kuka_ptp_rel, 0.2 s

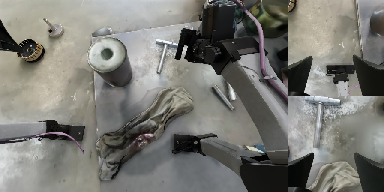R joints 14 85 71 -37 5 17, 364 -243 174, 63 8 -77, -4 -99 -13, 87. L joints 12 88 115 -91 5 10, 275 378 304, 44 0 -90, 1 -100 0, 87. Camera 71 -99 630, 23 5 -97, 8 -100 -3

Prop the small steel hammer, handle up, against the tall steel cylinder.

R: PTP_REL {A1 0.60, A2 -0.04, A3 -0.93, A4 1.26, A5 0.42, A6 0.72}
